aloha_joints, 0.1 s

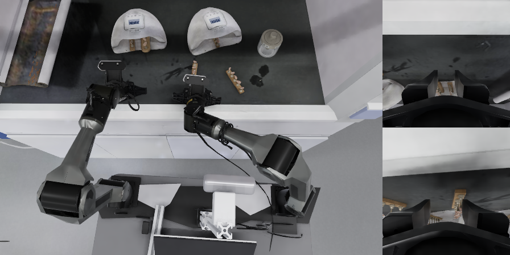R joints 60 117 -87 -53 54 93, 363 39 43, 74 -4 -67, 7 100 1, 46. L joints -4 76 -56 5 43 -10, 334 285 95, 53 2 -85, -4 100 0, 29. Camera -44 40 852, 31 2 -95, 5 -100 0
[-0.070, 1.334, -0.971, 0.095, 0.749, -0.178, 0.33, 1.055, 2.047, -1.520, -0.933, 0.934, 1.623, 0.53]

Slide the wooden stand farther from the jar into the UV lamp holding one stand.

[-0.070, 1.334, -0.971, 0.095, 0.749, -0.178, 0.33, 1.051, 2.163, -1.722, -0.872, 0.986, 1.530, 0.54]
